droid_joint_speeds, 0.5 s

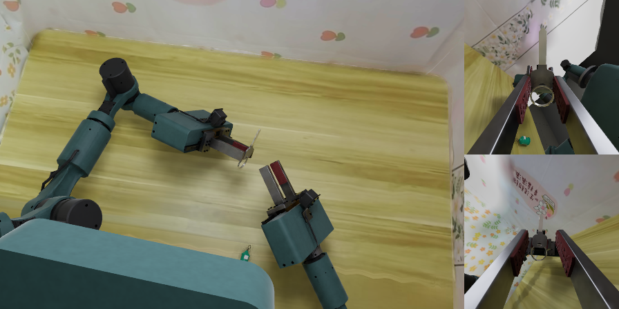R joints 105 -96 50 100 -7 9 -138, 360 -84 179, 77 60 21, 53 -44 -72, 29. L joints -152 -121 70 -47 -66 105 46, 386 -26 169, -33 -90 27, -49 41 77, 23. Camera 163 -54 859, 30 6 -95, 20 -98 0

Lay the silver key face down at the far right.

[0.05, -0.09, 0.01, -0.01, 0.00, -0.09, 0.00, 0.68, 0.00, 0.00, 0.00, 0.00, 0.00, 0.00, 0.00, 1.00]
